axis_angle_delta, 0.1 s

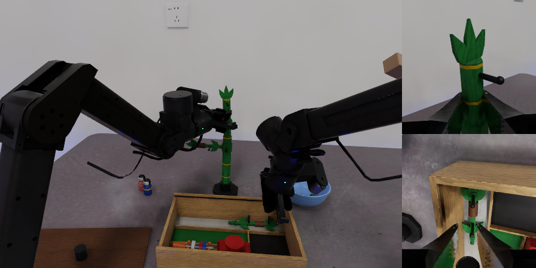R 357 -90 79, 32 16 -93, -94 -4 -33, 19. L 514 23 252, 83 -56 3, -56 -83 3, 20. Camera -195 -17 478, 92 14 -38, 15 -99 0

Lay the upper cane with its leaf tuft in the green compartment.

right position: 0.1 0.1 0.2; rotation: 0.62 -0.51 -0.59 0.5; gripper: 1.9
left position: 0.0 0.0 0.0; gripper: 0.7
